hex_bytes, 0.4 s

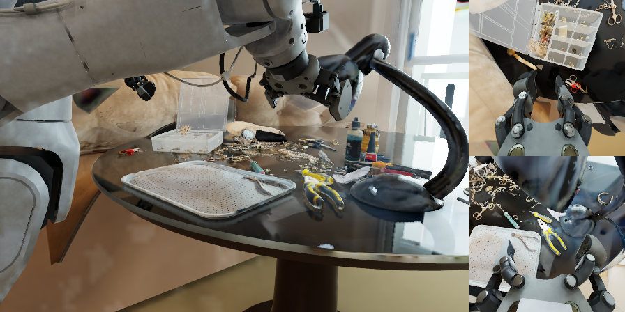R 129 37 551, 45 59 67, 82 2 -57, 121. L -275 34 1045, 58 80 16, 9 14 -99, 33. Camera 198, 0 21 98, 100 -1 0

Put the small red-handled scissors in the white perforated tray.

8008008008008008000006409E38D56EA61D935BD8
